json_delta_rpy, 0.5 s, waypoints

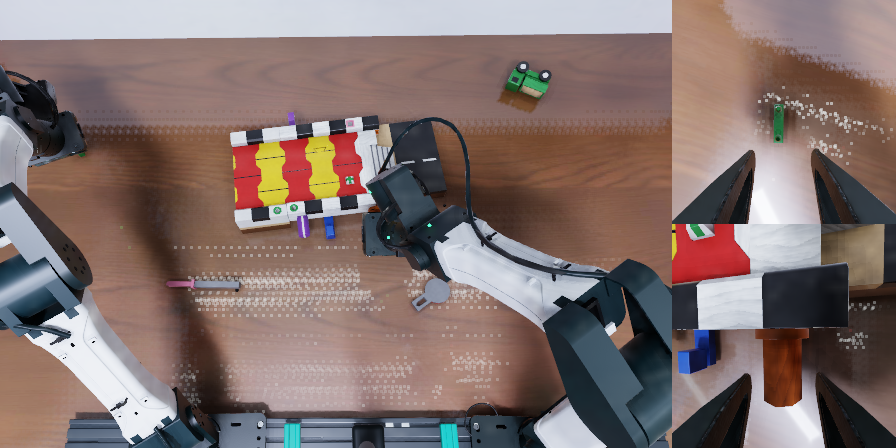R 328 -24 33, 36 27 -89, 12 -96 -24, 45. L 492 531 65, 47 18 -87, 34 -94 -1, 41. Camera 54 30 794, 35 2 -93, 0 -100 -2

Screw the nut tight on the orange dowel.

{"right": {"position": {"x": 10.6, "y": 2.1, "z": 5.9}, "rotation": {"roll": -0.8, "pitch": -2.4, "yaw": -0.8}}, "left": {"position": {"x": 0.1, "y": -0.2, "z": 0.3}, "grip": 0.46}}
